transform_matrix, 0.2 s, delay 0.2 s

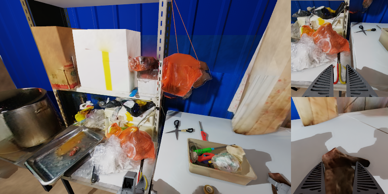R 351 -677 16, 55 -57 -62, -71 -70 1, 97. L 378 47 70, 80 -14 -58, -17 -99 1, 37. Base. Camera 44 22 662, 90 -3 -44, -2 -100 1
right matrix: 0.438 -0.714 0.545 0.351 -0.436 -0.700 -0.566 -0.677 0.786 0.011 -0.618 0.016; gripper: 0.097
left matrix: 0.570 -0.172 0.803 0.378 -0.095 -0.985 -0.143 0.047 0.816 0.005 -0.578 0.070; gripper: 0.037
base: 0.000 0.000 0.000

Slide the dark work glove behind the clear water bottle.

right matrix: 0.438 -0.714 0.546 0.369 -0.436 -0.700 -0.566 -0.693 0.786 0.010 -0.618 0.017
left matrix: 0.569 -0.172 0.804 0.378 -0.096 -0.985 -0.143 0.047 0.816 0.005 -0.577 0.070; gripper: 0.038
